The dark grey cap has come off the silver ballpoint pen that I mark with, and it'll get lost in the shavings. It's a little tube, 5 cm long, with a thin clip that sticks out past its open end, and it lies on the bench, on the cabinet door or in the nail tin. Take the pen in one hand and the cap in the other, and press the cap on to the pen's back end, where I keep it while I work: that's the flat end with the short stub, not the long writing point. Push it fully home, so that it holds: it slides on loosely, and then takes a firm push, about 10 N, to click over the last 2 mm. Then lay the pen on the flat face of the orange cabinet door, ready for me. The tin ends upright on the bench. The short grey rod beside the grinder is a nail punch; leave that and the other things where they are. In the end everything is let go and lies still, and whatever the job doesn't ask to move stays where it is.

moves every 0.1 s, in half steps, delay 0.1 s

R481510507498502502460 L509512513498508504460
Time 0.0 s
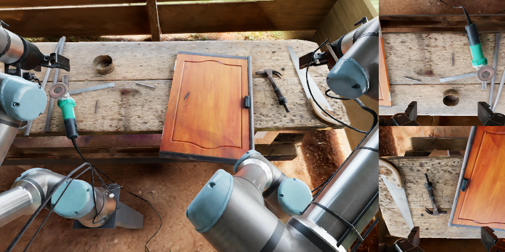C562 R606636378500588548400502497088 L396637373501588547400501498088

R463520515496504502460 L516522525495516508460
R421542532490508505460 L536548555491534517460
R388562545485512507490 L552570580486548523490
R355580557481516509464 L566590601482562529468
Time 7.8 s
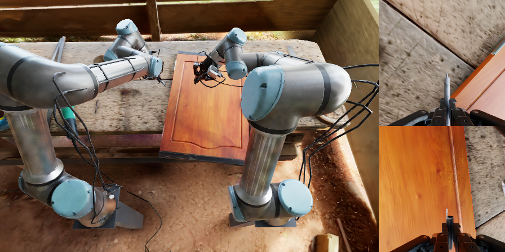C562 R514716431448585505417448518011 L470719430535593496578473556007

R549494542512488527490 L711476420553600436493
R530498524507494515490 L711478420557598436493
R517498515504498506490 L699482421544572451493
R507498509 L688484426531550466493
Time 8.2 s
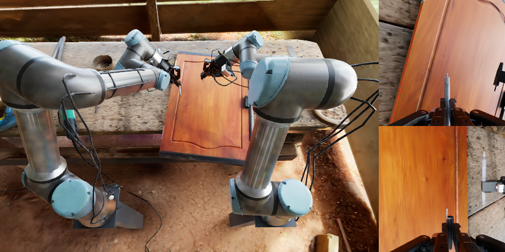C562 R521715436436576507424435509011 L495716421557582495582444512007

R504498504 L653486438518528481493
L622490451509514491493
L581492466504506494493
L550496480
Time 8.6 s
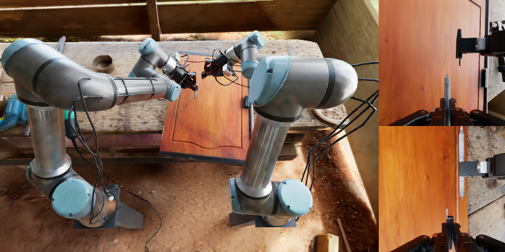C562 R521715437435576507425435509011 L515715414565576493576435493007

L527496490
L514498495
L506498498
L504498498
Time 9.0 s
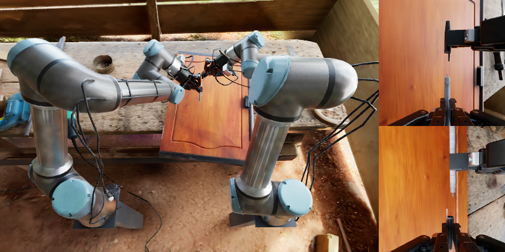C562 R522715437435576507425435509011 L519715412565575493575434492007

hold
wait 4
R496496494
R495494488500498500490
R495494484
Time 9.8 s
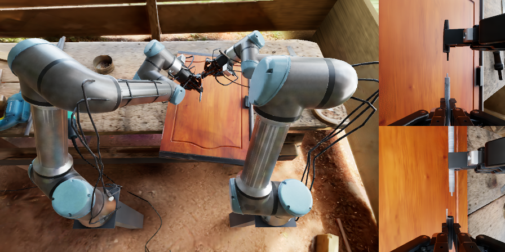C562 R521715437435576507425435509011 L520715412565575493575434492007

R495496482
R498498480
R498498478
R498498474
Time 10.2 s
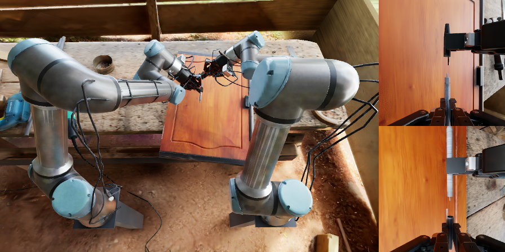C562 R521714435435576507425435508011 L520715412565575493575434492007

R498500472
R496500470
R496500470
R496500470
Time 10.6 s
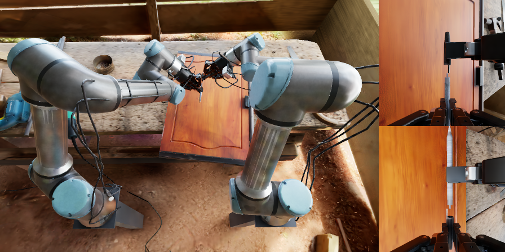C562 R521714432435576507425435508011 L520714412565575493575434492007

R497500468
R498500470
R498500472
R498500474
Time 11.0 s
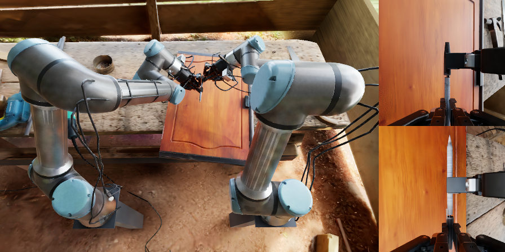C562 R520714428435576507425435508011 L520714412565575493575434492007

R498500478
R498500480
R499500484
R499502486
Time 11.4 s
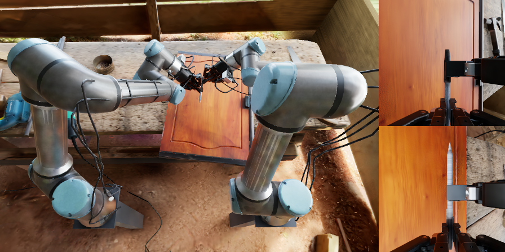C562 R520714426435576507425435508011 L520714411566575493575434492007

R499502488
R499502492
R499502492 L498502504
R498502494 L498502504
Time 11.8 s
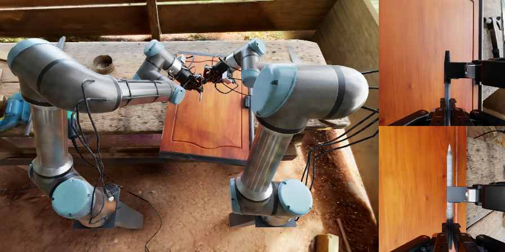C562 R520714425435576507425435507010 L520714411566575492575434492007

R498502494 L498502504
R498502494 L498502504
R498502494 L498502504
R498502498498498500530 L498502504
R498502500498498500530 L498502504
R500500500498498500530 L498502504
R504496498498500502530 L498502504
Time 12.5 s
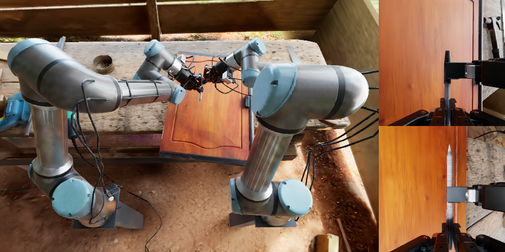C562 R520714425435576507424435507014 L520714411566575493575434492007

R516482501500500500522
R528470498502502500506
R558440497 L500510498501500516493
R585416493 L502520496502500530493
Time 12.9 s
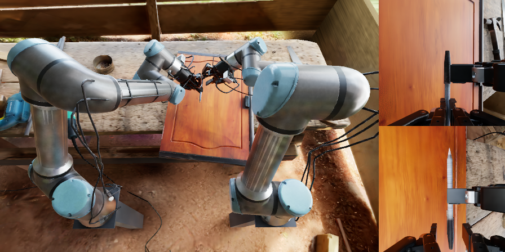C562 R522712425435576506424435508040 L519714412565575493575434492007

R617404489 L500546498505500563493
R639396487 L500566498509500591493
R658396484 L498582500509502611493
R668398483 L494586502513502621493
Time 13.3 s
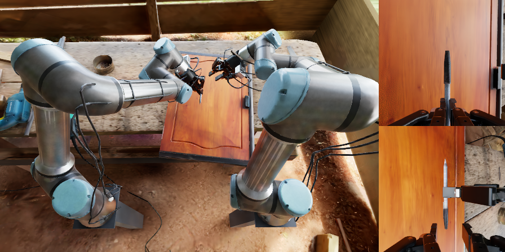C562 R534702424435576507424435507040 L520720412547588494588453492007

R666406483 L494576500508502597493
R660410482 L494562500507502571493
R633428486 L496548500505502542493
R607442488 L498542500502502522493
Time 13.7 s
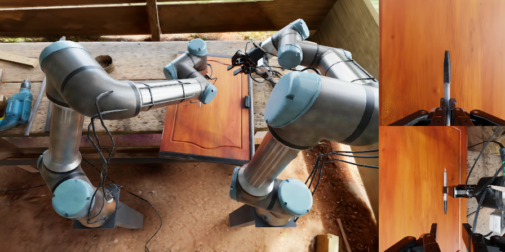C562 R554690422435576507424435507040 L519729412507600498599493490007

R571462491 L500534498501500510493
R542476495 L500528498
R522486498 L502520498
R512492499 L500514498
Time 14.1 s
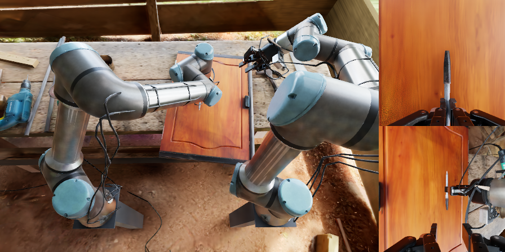C562 R564685421435576507425435507040 L519733412501600499599499490007

R506496498 L500510498
R504498500 L500508498
L500506498
L500506498
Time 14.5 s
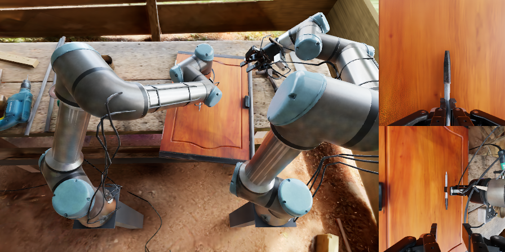C562 R565684421435576507425435507040 L519734412501600499600499490007

L500504498
hold
hold
hold
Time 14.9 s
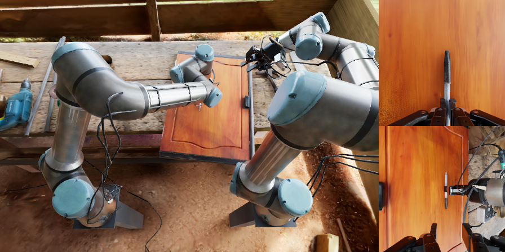C562 R565684421435576508425435507040 L519734412500600498600500490007

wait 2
L498498500500500500533
L498498500500500500533
L498494500500500500533
L500490500500500500533
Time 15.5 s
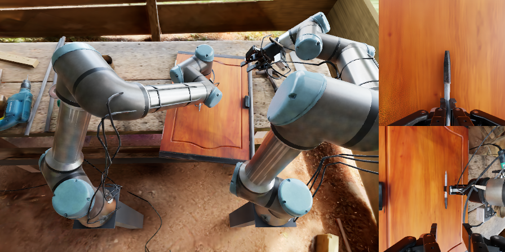C562 R565684421435576508425435507040 L519735412500600498600500490013

L500462500500500500520
L502434500500500500505
L502398502
L504374502
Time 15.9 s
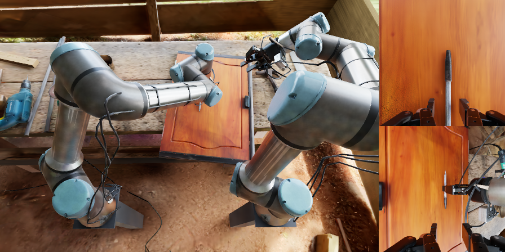C562 R565684421435576508425435507040 L519732411500600498600500490040

L504374502
L504382502
L502412502
L502442502
